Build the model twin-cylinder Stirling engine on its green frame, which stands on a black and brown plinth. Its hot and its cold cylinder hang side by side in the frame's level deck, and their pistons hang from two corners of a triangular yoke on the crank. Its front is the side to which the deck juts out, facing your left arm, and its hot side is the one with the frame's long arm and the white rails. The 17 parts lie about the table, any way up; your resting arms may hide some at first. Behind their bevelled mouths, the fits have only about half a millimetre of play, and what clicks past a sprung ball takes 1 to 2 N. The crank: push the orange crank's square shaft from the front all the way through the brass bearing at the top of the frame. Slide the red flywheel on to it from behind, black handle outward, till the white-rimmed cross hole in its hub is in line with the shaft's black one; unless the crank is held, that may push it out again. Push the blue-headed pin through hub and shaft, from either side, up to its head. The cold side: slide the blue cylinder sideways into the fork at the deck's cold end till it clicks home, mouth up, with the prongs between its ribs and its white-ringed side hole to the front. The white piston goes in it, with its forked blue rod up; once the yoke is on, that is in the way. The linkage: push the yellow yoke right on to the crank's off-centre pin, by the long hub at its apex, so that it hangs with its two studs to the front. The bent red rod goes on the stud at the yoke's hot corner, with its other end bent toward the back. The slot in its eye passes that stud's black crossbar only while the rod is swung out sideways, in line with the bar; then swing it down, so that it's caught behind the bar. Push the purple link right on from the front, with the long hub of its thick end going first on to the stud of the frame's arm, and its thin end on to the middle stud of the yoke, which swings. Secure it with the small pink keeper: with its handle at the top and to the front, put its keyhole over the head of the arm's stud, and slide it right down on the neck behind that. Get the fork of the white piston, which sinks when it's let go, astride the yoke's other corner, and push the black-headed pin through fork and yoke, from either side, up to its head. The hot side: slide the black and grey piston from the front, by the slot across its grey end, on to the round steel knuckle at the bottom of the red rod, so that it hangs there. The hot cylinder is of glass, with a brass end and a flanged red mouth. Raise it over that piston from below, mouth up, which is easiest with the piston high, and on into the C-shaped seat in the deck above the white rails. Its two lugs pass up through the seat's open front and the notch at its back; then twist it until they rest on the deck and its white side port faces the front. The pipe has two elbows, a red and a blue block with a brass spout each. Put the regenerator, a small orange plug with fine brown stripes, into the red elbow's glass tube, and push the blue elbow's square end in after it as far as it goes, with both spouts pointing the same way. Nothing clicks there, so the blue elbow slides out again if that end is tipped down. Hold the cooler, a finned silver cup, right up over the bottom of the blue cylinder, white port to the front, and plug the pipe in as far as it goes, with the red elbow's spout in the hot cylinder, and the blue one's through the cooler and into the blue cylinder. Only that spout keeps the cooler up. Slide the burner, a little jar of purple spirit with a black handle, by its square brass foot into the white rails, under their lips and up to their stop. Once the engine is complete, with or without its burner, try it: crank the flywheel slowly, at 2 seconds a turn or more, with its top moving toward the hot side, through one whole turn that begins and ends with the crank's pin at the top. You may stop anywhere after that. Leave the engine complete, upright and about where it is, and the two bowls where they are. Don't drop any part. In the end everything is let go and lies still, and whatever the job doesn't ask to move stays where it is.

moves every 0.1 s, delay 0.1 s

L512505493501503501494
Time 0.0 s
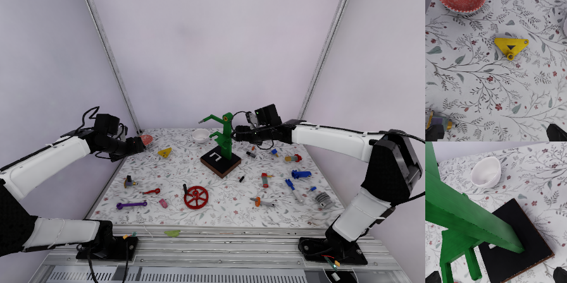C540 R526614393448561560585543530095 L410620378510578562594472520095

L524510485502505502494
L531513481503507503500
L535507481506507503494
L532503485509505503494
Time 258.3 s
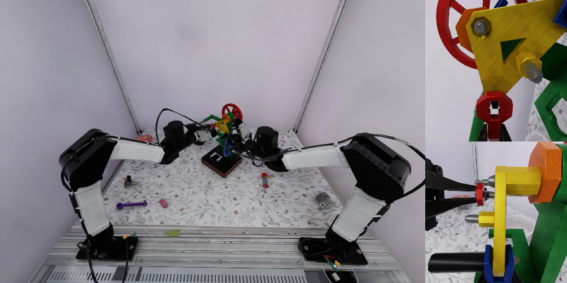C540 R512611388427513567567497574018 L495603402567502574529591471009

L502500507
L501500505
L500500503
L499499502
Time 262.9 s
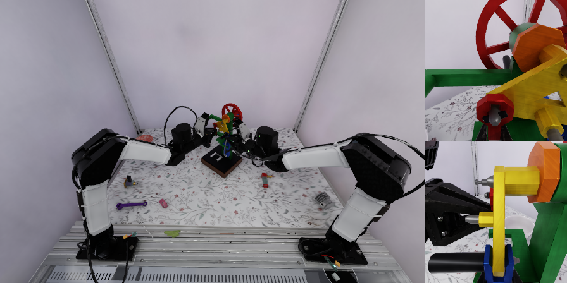C540 R512611388427513567567497574018 L502607401571503571571498430020

L499497498
L500496497
L500499497
L497503495499501502500
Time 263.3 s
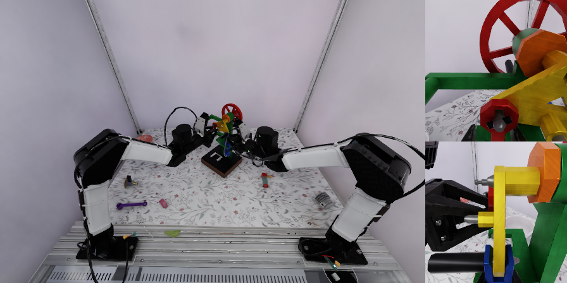C540 R512611388427513567567497574018 L502606402569500572572497431029

L493505495497503504500
R500500500500500500529 L489506491497503505500
R500500500500500500529 L486503489498502504500
R503499496500500500523 L483497482499502503500
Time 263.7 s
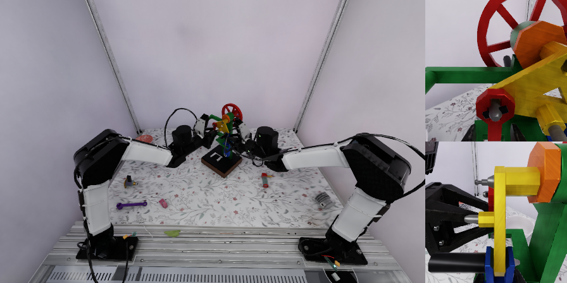C540 R512611388427513567567497574034 L502608400570502572572497430029

R507499492 L479492479
R515498485 L483490483
R522496479 L489490489
R531499483498500499500 L494491495
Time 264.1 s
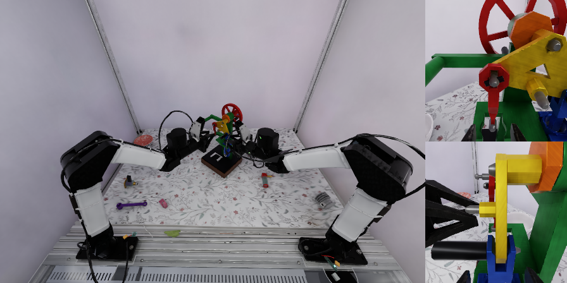C540 R513613387427515567567497574046 L497608396570504572572497430029

R537505491495499497500 L496495497
R535513498493500495500 L496495497
R534528504489499491500 L496495497
R529536505487498489500 L495495497
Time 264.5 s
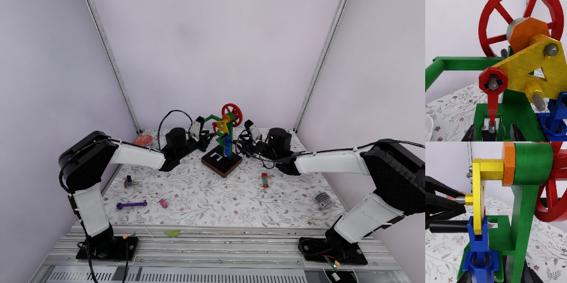C540 R523611386429516568569497573046 L497608395570504571571497430029

R531541508485497488500 L495496499
R524533505488497491500 L496499500
R523534506487497491500 L498504502
R522535507487497491500 L499507502
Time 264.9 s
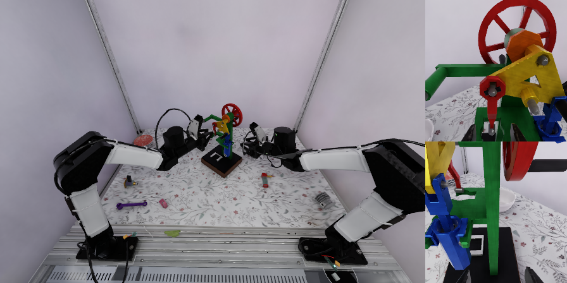C540 R532620389431528567569497572046 L496605394571502570570497429029

R527538512486497490500 L500505501
R522527510488498492500 L500504501
R521525510489497492500 L500503501
R521526509488497492500 L500502501
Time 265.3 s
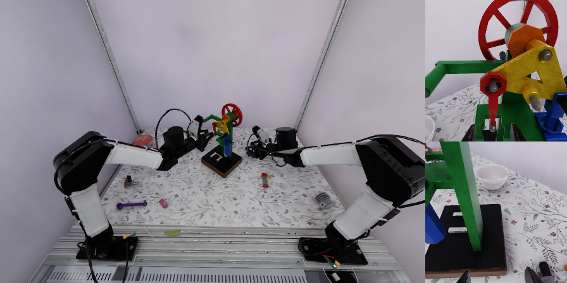C540 R540630393434541563569498572046 L496606394571503570570498429029

R527531513487497491500
R523528508488498493500
R523529506487497492500
R523528506487497492500
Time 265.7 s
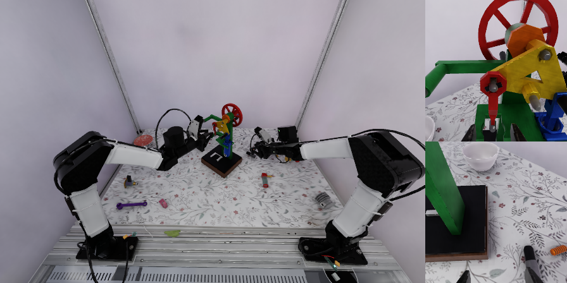C540 R548637398438551560569499572046 L496606394571504570570498429029

R526529510487497492500
R523525507488498493500
R520524502488497494500
R515520500489497495500
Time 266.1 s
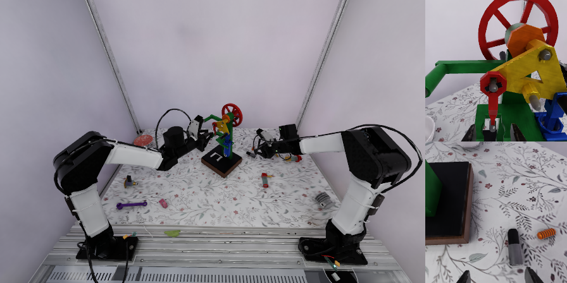C540 R555645403443561555569499572046 L496606394571504570570498429029

R515517501490498496500
R514516500490498497500
R512514498491498498500
R510511498492499499500
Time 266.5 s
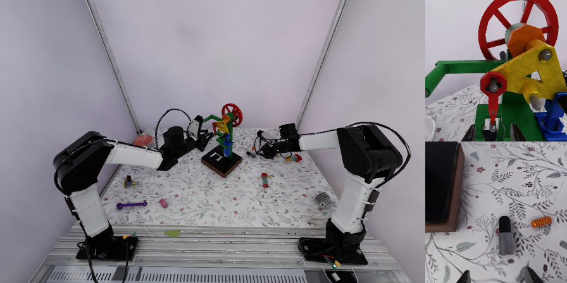C540 R559650405446567551568499573046 L496606394571504570570498429029

R508509498493499499500
R508507498493499499500
R508507499493499499500
R509507499493499499500
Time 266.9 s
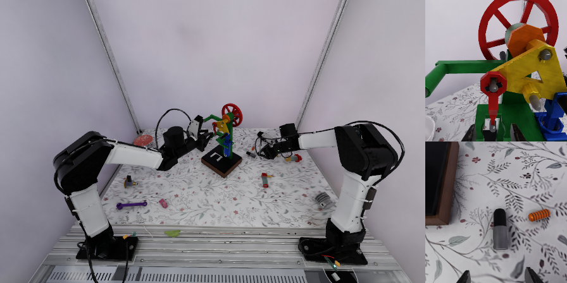C540 R561652405447570549568500574046 L496606394571504570570498429029

R507506498493500500500
R505505496494500501500
R503503495495500501500
R503501495495500501500
